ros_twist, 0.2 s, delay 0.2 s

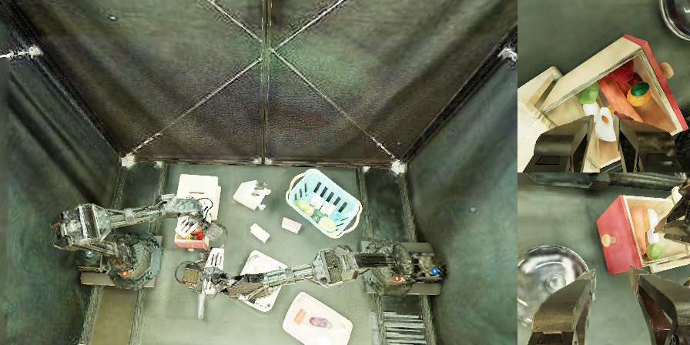R -12 204 136, 47 60 -65, 87 -20 45, 34. L 128 251 99, 3 14 -99, -83 56 5, 20. Camera -210 6 1259, 43 1 -90, 3 -100 0

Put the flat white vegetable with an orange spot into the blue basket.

right_twist: {linear: {x: 0.000, y: 0.000, z: 0.000}, angular: {x: 0.00, y: 0.00, z: 0.00}}
right_gripper: {position: 0.034}
left_twist: {linear: {x: 0.003, y: 0.003, z: -0.028}, angular: {x: 0.00, y: 0.00, z: 0.00}}
left_gripper: {position: 0.019}
